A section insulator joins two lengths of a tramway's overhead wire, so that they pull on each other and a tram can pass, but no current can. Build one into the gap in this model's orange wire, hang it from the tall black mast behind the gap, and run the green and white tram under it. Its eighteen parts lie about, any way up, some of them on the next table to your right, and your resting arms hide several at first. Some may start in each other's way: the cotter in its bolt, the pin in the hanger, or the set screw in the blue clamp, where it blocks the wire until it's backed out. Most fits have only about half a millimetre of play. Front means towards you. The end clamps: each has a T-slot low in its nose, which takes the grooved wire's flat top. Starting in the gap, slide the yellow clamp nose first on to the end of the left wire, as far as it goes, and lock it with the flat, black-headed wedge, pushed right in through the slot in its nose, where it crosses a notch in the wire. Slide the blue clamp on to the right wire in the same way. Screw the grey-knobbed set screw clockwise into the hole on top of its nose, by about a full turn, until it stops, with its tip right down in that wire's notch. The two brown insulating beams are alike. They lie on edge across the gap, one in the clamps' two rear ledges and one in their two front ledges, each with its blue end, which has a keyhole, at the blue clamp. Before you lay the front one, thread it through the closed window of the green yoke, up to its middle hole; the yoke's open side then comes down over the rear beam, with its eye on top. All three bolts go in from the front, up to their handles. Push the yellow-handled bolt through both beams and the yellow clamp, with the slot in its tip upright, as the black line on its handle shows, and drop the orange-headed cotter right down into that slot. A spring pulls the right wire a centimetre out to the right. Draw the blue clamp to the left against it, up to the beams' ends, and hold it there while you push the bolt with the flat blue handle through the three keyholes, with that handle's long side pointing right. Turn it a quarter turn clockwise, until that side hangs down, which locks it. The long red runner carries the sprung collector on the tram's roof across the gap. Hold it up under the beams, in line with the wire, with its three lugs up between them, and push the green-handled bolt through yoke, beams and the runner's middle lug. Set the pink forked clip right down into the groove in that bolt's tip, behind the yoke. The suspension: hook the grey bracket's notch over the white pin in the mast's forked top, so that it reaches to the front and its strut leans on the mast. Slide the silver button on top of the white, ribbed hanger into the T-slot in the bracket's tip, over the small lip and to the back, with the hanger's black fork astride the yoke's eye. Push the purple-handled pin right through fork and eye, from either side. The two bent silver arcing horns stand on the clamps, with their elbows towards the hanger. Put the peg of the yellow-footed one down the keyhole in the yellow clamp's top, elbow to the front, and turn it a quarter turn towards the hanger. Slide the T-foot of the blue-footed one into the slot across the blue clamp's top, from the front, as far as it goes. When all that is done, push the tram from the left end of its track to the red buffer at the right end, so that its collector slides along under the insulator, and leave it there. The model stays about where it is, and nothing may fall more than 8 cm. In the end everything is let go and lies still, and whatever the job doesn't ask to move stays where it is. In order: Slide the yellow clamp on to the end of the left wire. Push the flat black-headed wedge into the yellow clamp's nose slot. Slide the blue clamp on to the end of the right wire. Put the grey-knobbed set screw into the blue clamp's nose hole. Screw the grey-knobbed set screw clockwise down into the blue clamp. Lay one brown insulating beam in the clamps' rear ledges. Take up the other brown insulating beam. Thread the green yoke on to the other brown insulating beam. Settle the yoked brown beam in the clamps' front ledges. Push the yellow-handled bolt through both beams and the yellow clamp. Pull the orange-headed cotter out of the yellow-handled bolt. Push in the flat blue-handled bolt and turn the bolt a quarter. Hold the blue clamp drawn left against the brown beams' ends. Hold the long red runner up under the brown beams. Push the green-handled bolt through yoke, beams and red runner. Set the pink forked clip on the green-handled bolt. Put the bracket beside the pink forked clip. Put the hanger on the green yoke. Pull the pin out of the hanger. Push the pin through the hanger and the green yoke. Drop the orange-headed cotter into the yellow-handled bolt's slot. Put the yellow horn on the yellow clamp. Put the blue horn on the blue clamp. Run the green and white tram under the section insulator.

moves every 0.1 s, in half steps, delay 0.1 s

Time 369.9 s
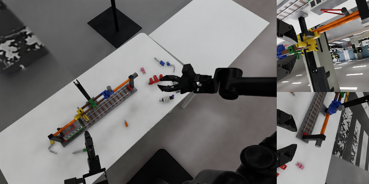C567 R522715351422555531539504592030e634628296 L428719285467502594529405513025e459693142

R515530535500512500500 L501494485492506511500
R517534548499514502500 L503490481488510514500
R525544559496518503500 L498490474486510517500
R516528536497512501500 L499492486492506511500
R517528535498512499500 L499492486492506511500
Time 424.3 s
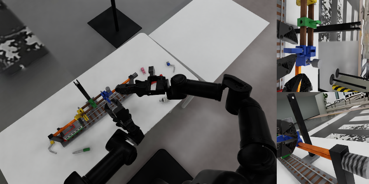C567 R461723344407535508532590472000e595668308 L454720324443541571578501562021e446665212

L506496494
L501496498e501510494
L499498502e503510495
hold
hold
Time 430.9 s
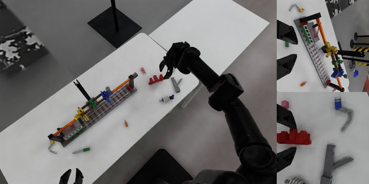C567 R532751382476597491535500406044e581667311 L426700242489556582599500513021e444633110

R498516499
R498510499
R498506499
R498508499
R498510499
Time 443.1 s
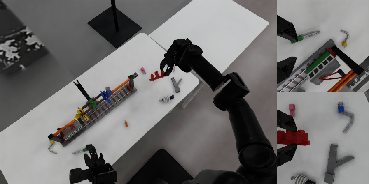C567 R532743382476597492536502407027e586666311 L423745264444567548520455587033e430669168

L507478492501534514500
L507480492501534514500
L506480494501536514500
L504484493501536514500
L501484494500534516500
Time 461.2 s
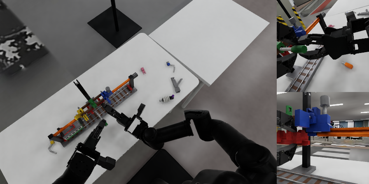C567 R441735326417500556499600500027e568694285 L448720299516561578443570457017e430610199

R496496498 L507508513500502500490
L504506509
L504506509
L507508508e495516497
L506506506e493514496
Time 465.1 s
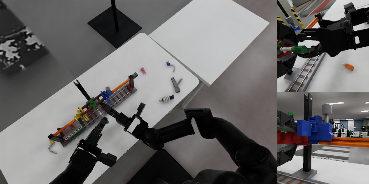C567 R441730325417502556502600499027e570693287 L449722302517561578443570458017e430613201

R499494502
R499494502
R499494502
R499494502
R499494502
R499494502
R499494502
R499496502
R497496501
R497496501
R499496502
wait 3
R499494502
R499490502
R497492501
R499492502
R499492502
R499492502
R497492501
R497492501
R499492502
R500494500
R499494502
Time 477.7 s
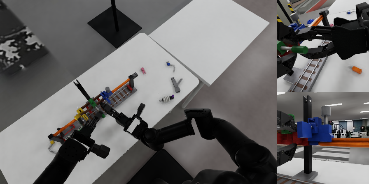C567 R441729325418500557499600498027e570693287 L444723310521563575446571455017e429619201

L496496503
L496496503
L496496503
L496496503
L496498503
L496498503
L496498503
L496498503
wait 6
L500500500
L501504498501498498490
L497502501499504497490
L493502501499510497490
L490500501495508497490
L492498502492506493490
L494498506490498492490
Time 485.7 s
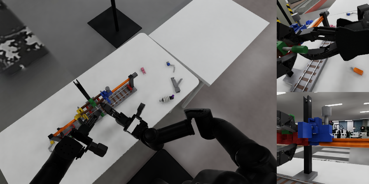C567 R441729325418500557499600498027e570693287 L442723311524563574447572455017e429621202

L492500502
L493500501
L492500502
L493500501
L493500501
L493500501
L493500501
L493498501
L493498501
L493500501
L495500502
L496500500
L496500498
L500500496
L501500494
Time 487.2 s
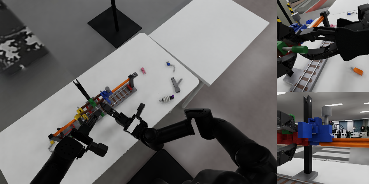C567 R441729325418500557499600498027e570693287 L442723311523563574447572455017e429621201

L502500492
L505500491
L506500494
L506502494
L505502496
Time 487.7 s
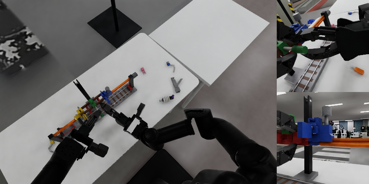C567 R441729324418500557499600498027e570693287 L442722311522563574447572455017e429621201

L505502496
L505502496
L505502496
L506502497
L506502497
L506502497
L505502498
L505502498
L505502498
L504502497
L504502497
L504502497
L504502497
R502502501500500500514 L504502497
R502504501 L504502497
R502504501 L504502497
R506510506498502499496
R508514507499502497493
R508516507499502497493
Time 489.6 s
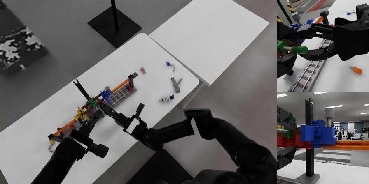C567 R440727323417499556497600498036e569693287 L443722310522563574447572455017e429621200

R506512506
R504508505
R504506502
R504506502
R504504502
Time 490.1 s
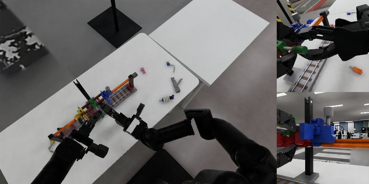C567 R440728324417499556498600498031e569693287 L443722310522563574447572455017e429621200

hold
hold
hold
hold
hold
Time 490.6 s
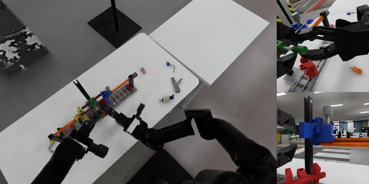C567 R440729324417499556498600498031e569693287 L443722310522563574447572455017e429621200

hold
hold
hold
hold
hold
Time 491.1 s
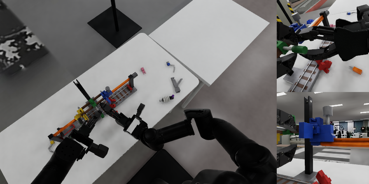C567 R440729324417499556498600498031e570693287 L443722310522563574447572455017e429621200

hold
R505500496
R510500494
R518502487
R524504481
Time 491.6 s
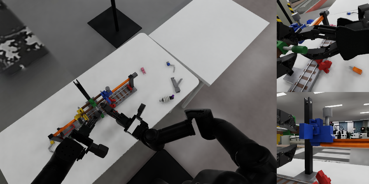C567 R442728324418499557498600498031e571693287 L443722310522563574447572455017e428621200

R536502481
R545498484
R562494491
R564492492
R544496495
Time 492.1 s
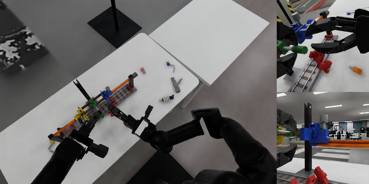C567 R453727321418499557498600498031e581693288 L443722310522563574447572455017e428621200

R532494495
R531492497
R535494499
R529496498
R522496498
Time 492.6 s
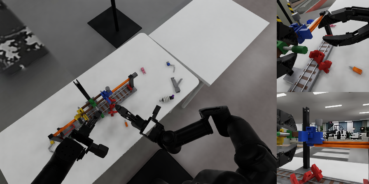C567 R462726320417499556498600498031e590691290 L443722310522563574447572455017e428621200

R516498500
R514496499
R514496499
R516498500e507488513
R514498499e506486515
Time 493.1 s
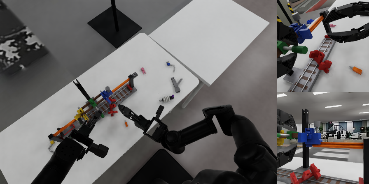C567 R466725320417500556498600498031e593690290 L443723310522563574447572455017e428621200

R506498497
hold
hold
hold
L503500499502498501490
L505504498503496499490
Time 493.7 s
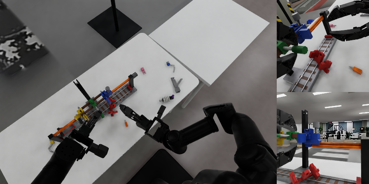C567 R468725320417499556498600498031e594688292 L443723310522563574447572455017e428621200

L506504497503494499490
L507502495504492502490
L510502494503494504490
L510502494504494502490
L512500491
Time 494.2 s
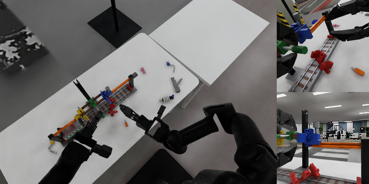C567 R468725320417499556498600498031e594688292 L443723310517561577448572454017e428621199

L513502489
L517502486
L513502489
L510502490
L508500493
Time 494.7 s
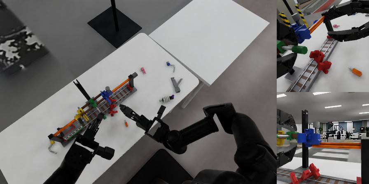C567 R468725320417499556498600498031e594688292 L445723308516560578449573454017e427621198

L507500495
L505500496
L504500497
hold
hold
R499504502496500500500
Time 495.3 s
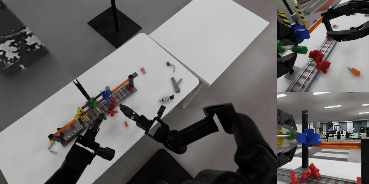C567 R468725320417499556498600498031e594688292 L446723307516561578449573454017e427621198

R499506502492498498500
R498510504483498498500
R497512505476498498500
R497514505469496499500
R499520506465496497500
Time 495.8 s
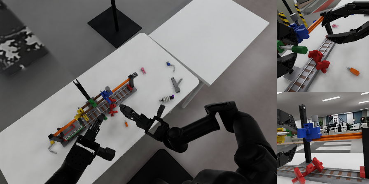C567 R468728320416509554500599483031e596686293 L446723307516561578449572454017e427621198

R498518508465496497500
R496516507465496497500
R498518508465496497500
R498518508464496499500
R497518510464496499500
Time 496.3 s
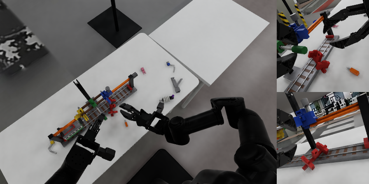C567 R467735320415529544505587452031e600682296 L446723307516561578449572454017e427621198

R499520513465496497500e515504490
R499520513465496497500e514512483
R500522512465498497500
R499522511465498497500
R499522511465498497500e498542453
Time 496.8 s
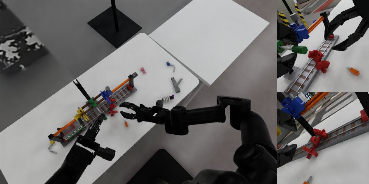C567 R466741321415544528511567427031e603683294 L446723307516561578449572454017e427621198

R500524512462500498500
R501522514462500498500
R500522516464498499500
R500522516464498499500
R499526515465500497500e456536464
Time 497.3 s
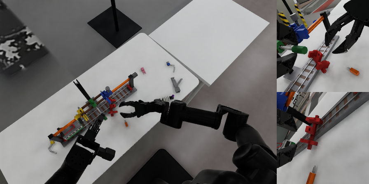C567 R466746321415553507517540410031e599692284 L446723307516561578449572454017e427621198

R495526513470500497500e454528472
R496516511482502499500
R496512511491502500500
R494512503493500501500
R491514500493500501500e465520472
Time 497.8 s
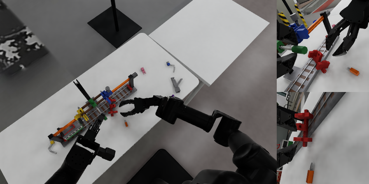C567 R465751323416555497518522404031e591697280 L446723307516561578449572454017e427621198

R491514500494500499500e464522466
R493512501493502501500
R497514505
R494510503
R496506500e486506488
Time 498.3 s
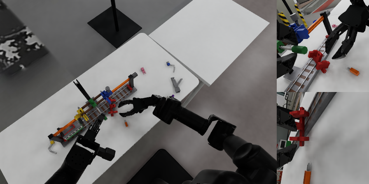C567 R463754323416555495518518403031e585699276 L446723307516561578449572454017e427621198

R498504499e491506488
hold
hold
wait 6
R494504499
R490510497
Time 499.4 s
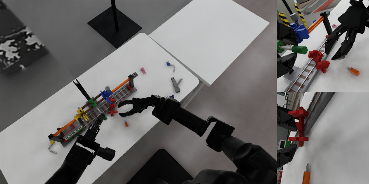C567 R463755323416555495518518403031e583700275 L446723307516561578449572454017e427621198

R483514498
R479520497
R479520497
R482518499
R485514499
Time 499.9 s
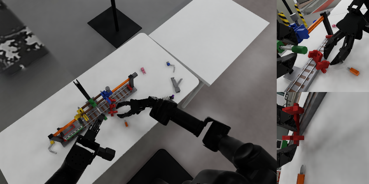C567 R459759323416555495518518403031e579700275 L446723307516561578449572454017e427621198

R487512499
R489510499
R493506501
R496502500503500499469
R497498501503500499469
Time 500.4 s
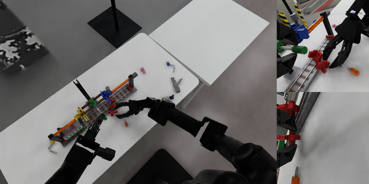C567 R457762323417555495518518403028e576700276 L446723307516561578449572454017e427621198

R496498498500500500476
R498500499500500500489
R498500499500500500489
R498500499500500500489
R498494499
R500490500
R500480500
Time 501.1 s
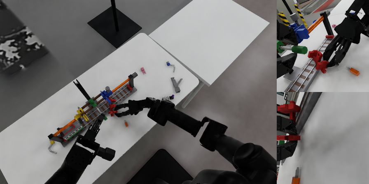C567 R456762322417555495518519403012e576700275 L446723307516561578449572454017e427621198

R504476500
R509462505
R512452507
R511456506
R509466505
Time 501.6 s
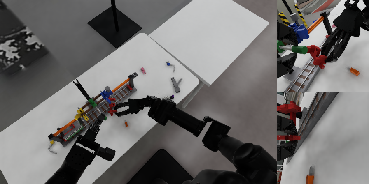C567 R458754322417555495518518403012e579700275 L446723307516561578449572454017e427621198

R507484504
R504492505
R504498505
R503498504
R503500504
R503500504
R503500504
hold
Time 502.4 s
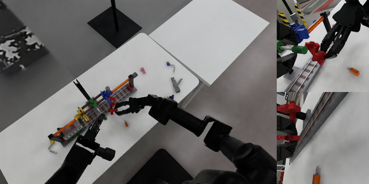C567 R458751322417555495518519403012e581700275 L446723307516561578449572454017e427621198

hold
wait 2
R506500494498498499490
R511500488
R524500477495492497490
R533500465493488496490
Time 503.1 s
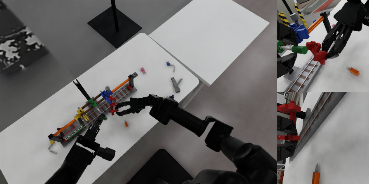C567 R460751320417555493520517404012e583700275 L446723307516561578449572454017e427621198

R542500461491486495490
R545500452491484495490e527504480
R544500461498486492490e523504483
R535498469501488489490
R525496484512486486490
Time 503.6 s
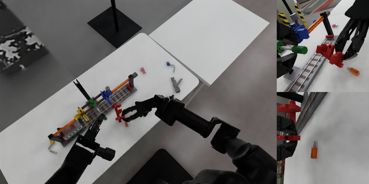C567 R471751310422560479533510406012e589700273 L446723307516561578449572454017e427621198

R519498494521486482490
R511496501527486480490
R506492506528488481490
R505492507530488482490
R506494506532486483490
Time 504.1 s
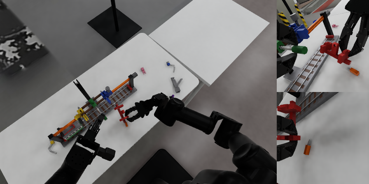C567 R476751311436575486545522413012e592697279 L446723307516561578449572454017e427621198

R506496506534486484490e506476540
R506496506534488484490e506474542
R508496507534488484490
R504494505535486487490
R507496504535486487490
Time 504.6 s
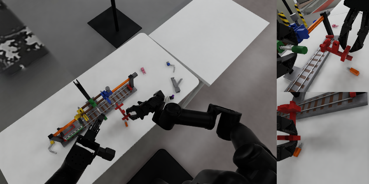C567 R479751315448585505557539428012e593692287 L446723307516561578449572454017e427621198

R509498505534488489490e499478531
R507498504534488489490e499476531
R507496508535486490490
R505498503533484491490
R511500506534486489490
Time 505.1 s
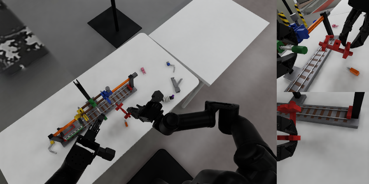C567 R481750318455585527568552449012e593688292 L446723307516561578449572454017e427621198

R511498506534486491490
R507500504533484493490
R511500506534484491490e501486514
R510500508534484491490e501486514
R509500509535482494490
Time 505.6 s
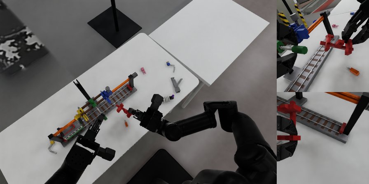C567 R484749321456577547577559476012e593686294 L446723307516561578449572454017e427621198

R510502508534482496490
R513502509533482493490
R512504507532482492490
R511502508532482495490
R511500508532480495490
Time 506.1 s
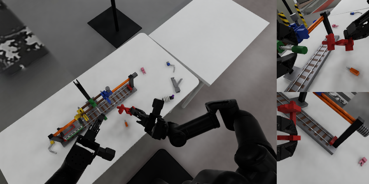C567 R486747324451562561581558506012e596685295 L446723307516561578449572454017e427621198

R514504508531478494490
R513504509531478494490
R515504510531478494490
R513504509530476496490e511482513
R513504509530476496490e513480514
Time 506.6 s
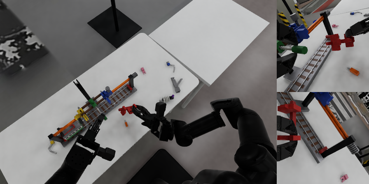C567 R488746327440545566578549538012e600682296 L446723307516561578449572454017e427621198

R512498511530476496490
R512498511528474495490
R513500514526474494490
R513500514526474494490
R511500513526472494490
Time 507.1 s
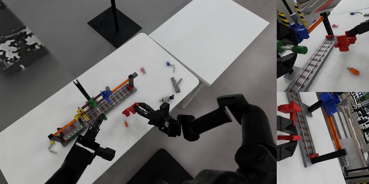C567 R491745330426531560568534565012e604677299 L446723307516561578449572454017e427621198

R513500514524470493490
R515498515524470493490
R515498515523470492490
R513500514520470493490
R512500516520470493490
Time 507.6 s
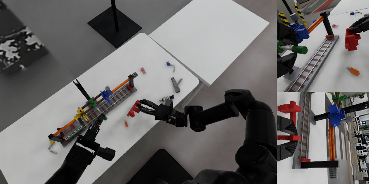C567 R493745332414525544548515586012e608672301 L446723307516561578449572454017e427621198

R513502514518470492490
R511510513513476493490
R509518512510482494490
R504514505506490497490
R499512502
